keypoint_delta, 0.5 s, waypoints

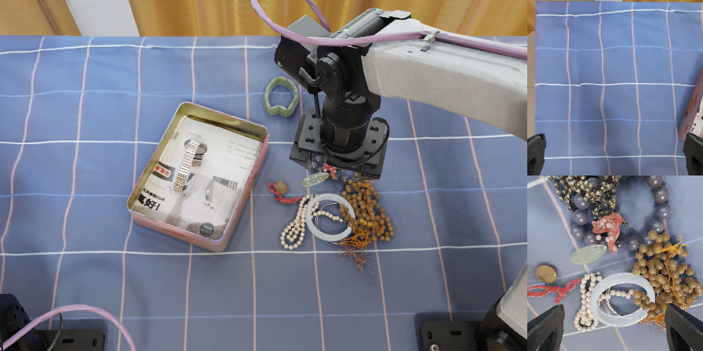R 101 635 331, 2 100 -3, 96 -3 -27, 67. L -363 414 358, -1 88 48, 100 0 1, 90. Camera 718, 0 89 45, 100 0 0

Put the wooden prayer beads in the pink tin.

R553501495492498500503501508 L500500500
